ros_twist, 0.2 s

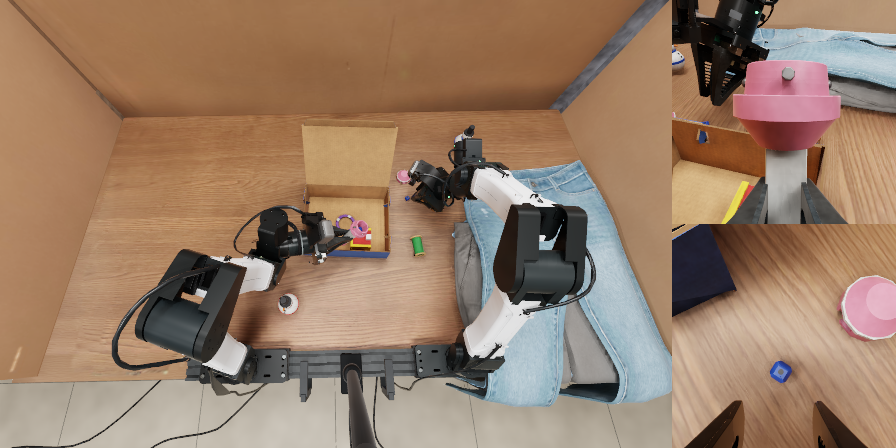R 425 -202 57, 29 44 -85, 85 -53 2, 30. L 281 0 135, 17 -97 -18, -98 -17 0, 16. Camera 43 25 826, 36 0 -93, -3 -100 -1

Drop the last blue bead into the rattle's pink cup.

right_twist: {linear: {x: 0.002, y: -0.006, z: -0.001}, angular: {x: -0.01, y: -0.03, z: -0.02}}
right_gripper: {position: 0.031}
left_twist: {linear: {x: 0.000, y: 0.000, z: 0.000}, angular: {x: 0.00, y: 0.00, z: 0.00}}
left_gripper: {position: 0.000}
